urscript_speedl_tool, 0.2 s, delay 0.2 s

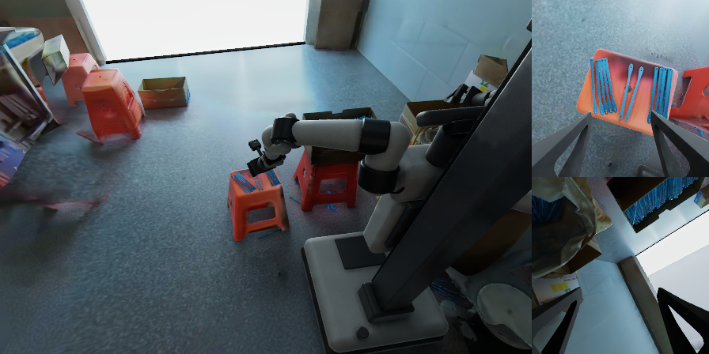R 664 572 853, -12 64 76, -87 -43 23, 89. L -36 931 896, -30 83 48, 86 1 52, 69. Camera 1375, 0 74 67, 100 0 0

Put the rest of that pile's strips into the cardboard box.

speedl(in_tool([0.000, 0.000, 0.000, 0.00, 0.00, 0.00]), a=5) # right
rq_move(2) # right
speedl(in_tool([-0.037, -0.073, 0.054, 0.08, -0.04, -0.08]), a=5) # left
rq_move(54) # left
